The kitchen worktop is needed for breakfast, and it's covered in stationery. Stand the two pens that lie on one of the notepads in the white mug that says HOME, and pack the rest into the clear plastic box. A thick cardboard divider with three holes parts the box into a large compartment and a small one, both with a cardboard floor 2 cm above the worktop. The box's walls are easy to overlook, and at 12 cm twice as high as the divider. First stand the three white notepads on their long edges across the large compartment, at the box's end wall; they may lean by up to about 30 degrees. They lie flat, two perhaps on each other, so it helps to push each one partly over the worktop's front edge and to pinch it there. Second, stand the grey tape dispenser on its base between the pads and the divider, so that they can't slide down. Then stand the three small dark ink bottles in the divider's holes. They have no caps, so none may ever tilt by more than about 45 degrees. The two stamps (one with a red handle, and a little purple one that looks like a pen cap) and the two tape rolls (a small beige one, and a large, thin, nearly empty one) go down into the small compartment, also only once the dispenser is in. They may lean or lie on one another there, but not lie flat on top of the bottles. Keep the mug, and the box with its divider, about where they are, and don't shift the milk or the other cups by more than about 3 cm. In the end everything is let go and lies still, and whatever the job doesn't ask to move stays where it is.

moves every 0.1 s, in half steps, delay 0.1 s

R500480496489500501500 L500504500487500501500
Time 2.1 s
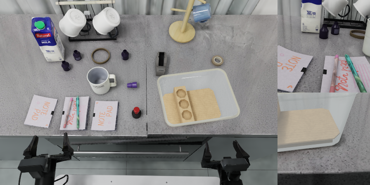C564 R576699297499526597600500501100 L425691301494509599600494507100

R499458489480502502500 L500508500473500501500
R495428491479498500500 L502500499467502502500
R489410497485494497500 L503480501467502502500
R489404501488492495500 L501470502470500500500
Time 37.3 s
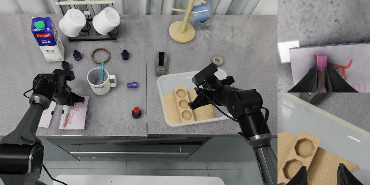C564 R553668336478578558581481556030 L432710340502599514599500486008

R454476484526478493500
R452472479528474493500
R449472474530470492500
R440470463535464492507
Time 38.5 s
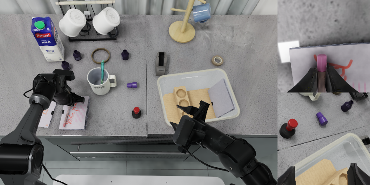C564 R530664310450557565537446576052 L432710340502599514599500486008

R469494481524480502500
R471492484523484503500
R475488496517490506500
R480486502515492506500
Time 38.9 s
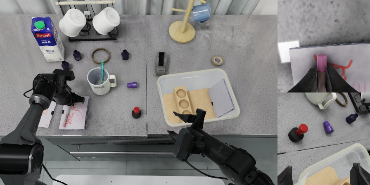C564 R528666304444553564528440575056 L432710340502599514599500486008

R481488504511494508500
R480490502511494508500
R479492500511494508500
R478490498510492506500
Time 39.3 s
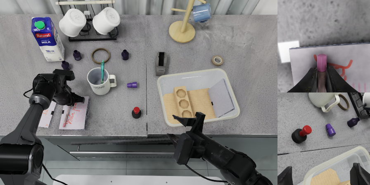C564 R527667302442551563526438574056 L432710340502599514599500486008

R479490500510494506500
R481488504510496506500
R483486510508498507500
R485484513508498507500
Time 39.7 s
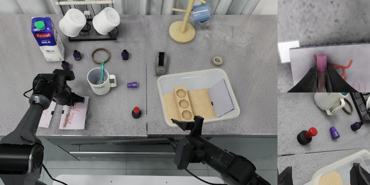C564 R527668300440551562522437574056 L432710340502599514599500486008

R483482514509498509500
R483482514509500509500
R485482518507502508500
R487484514506502506500
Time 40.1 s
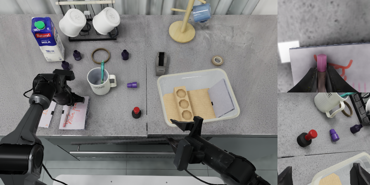C564 R526668300439550562522436574056 L432710340502599514599500486008

R490492510
R492492507
R496494505
R497496502
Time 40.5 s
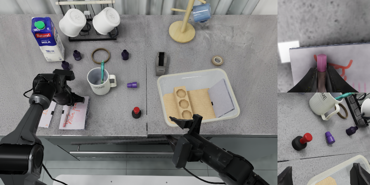C564 R525666301439547563524435572056 L432710340502599514599500486008

hold
hold
hold
hold
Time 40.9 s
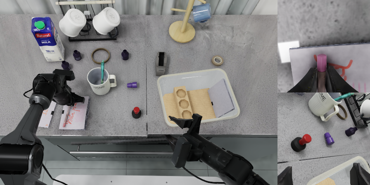C564 R524666302438547564524435572056 L432710340502599514599500486008

L501472502
L502442503503500501493
L510416526519500501493
L517396548534500499493
L526390563549502498493
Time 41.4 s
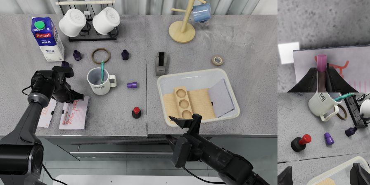C564 R524666302438547564524435572056 L433707342502599515599500487008

L531388572555504497493
L537390574560504496493
L540388572562506495493
L542382566562506493493
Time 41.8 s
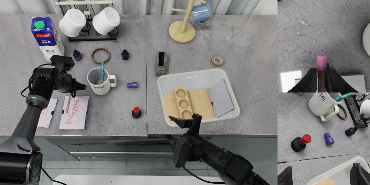C564 R524666302438547564524435572056 L437694353504592540599502485008

L542378563564506492493
L543376556564506492493
L543374549565506489493
L544372542565506489493
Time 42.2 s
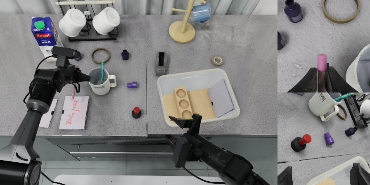C564 R524666302438547564524435572056 L444682361508577563599503483008

L544368537564506487493
L543366531566506486493
L544364526567508485493
L545366519571508483493
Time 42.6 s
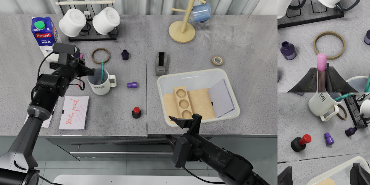C564 R524666302438547564524435572056 L449672366513562578598502481008

L544366512573510482493
L542374502572510481493
L540380494573510480493
L537402479569510480493
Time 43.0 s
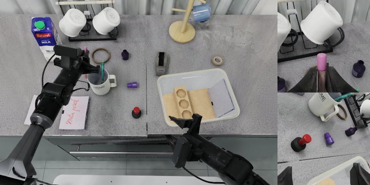C564 R524666302438547564524435572056 L456662369521535591597502477008

L534422470564510480493
L524458473549508484493
L517484481534506488493
L510478490525504491493
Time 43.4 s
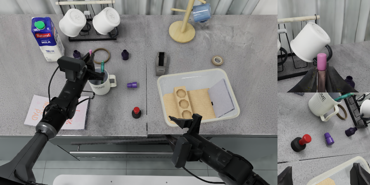C564 R524666302438547564524435572056 L460663365526516595596501473008

L509492500518502495493
L507508505514502497493
L508496507514502497493
L506496506514502497493
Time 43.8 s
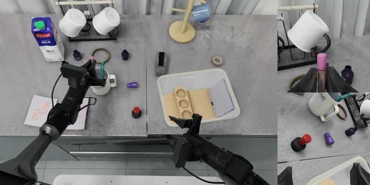C564 R524666302438547564524435572056 L460670364527516595596500473008

L507490508514502497493
L507490508514502497493
L507476508516502496493
L506470506518502495493
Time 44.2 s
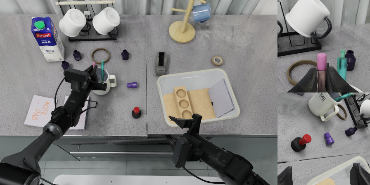C564 R524666302438547564524435572056 L460679364526521594596500473008

L506466506518502495493
L506466506518502495493
L507466508516502496493
L507464508518500495493
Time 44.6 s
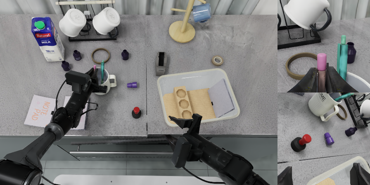C564 R524666302438547564524435572056 L460684363527524593596500473008

L507462508518500495493
L505464509517502497493
L505470509514502497493
L505470509514502497493
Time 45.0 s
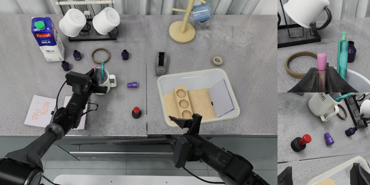C564 R524666302438547564524435572056 L460685363527523594596500473008

L506468506514502497493
L506468506512500498493
L506470506512500498493
L504470507512500498493
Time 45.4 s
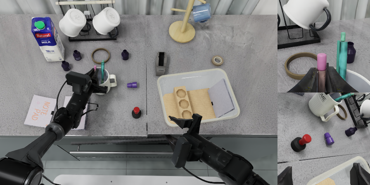C564 R524666302438547564524435572056 L460685364527522594596500472008

L504470507512500498493
L503470505512500498493
L503472505511500499493
L504474503508500498493
L504480503506500499493
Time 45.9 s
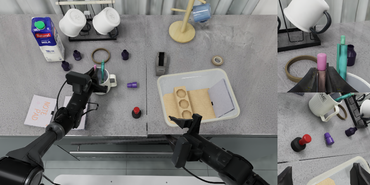C564 R524666302438547564524435572056 L460684364527520594596500473008

L502482503506500499493
L501484502
L501488502
L500492500
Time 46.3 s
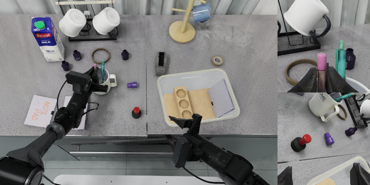C564 R524666302438547564524435572056 L461682364527518595596500473008

L500494500
hold
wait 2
L500498500500500500517
L500498500500500500517
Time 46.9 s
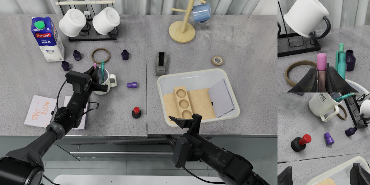C564 R524666302438547564524435572056 L461682365527518595596500473009

L500500500500500500513
hold
hold
hold
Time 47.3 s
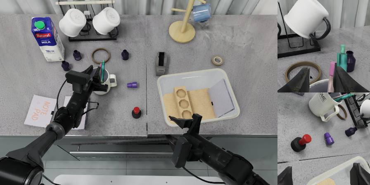C564 R524666302438547564524435572056 L461681365527517595596501472023

hold
L493492479494500501500
L485480456488500502500
L468496438471496509509
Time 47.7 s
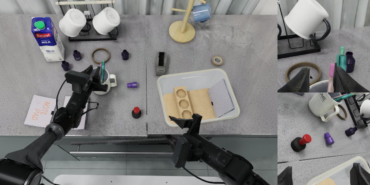C564 R524666302438547564524435572056 L461679363527517595596501472023

L454524430457494513509
L444550433447490516512
L440562437444488518508
L444562449444488518510
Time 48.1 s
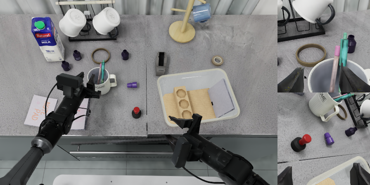C564 R524666302438547564524435572056 L454678352523536590597501475036

L447556459443488516506
L452550467443488513508
L454548471445490512505
L457548472444490511508
